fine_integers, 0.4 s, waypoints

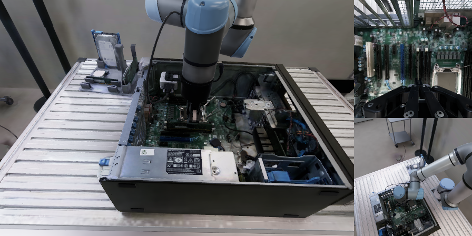R 397 -46 59, 0 0 -100, -100 4 0, 3. Camera 767 -107 468, -69 3 -72, 0 100 4
39691,-4646,5887,-21735,22665,11,258

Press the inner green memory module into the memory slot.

39704,-4659,5536,-21737,22661,6,0
